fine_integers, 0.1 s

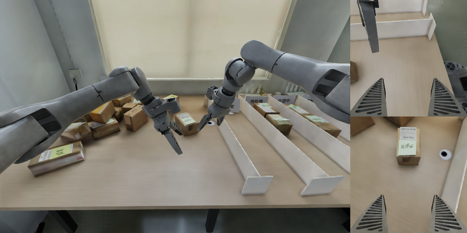R 665 -159 166, 31 14 -94, 41 -91 0, 119. L 545 -1 163, -3 -52 -86, -100 7 0, 119. Base. Camera 44 26 595, 86 -1 -51, -1 -100 0
66462,-15857,16609,-29539,-6387,-5161,11895,54525,-69,16337,18396,-19754,5142,11864,0,0,0

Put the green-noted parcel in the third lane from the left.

66462,-15856,16609,-29521,-6378,-5158,11894,54525,-52,16329,18405,-19752,5129,11862,906,492,-15
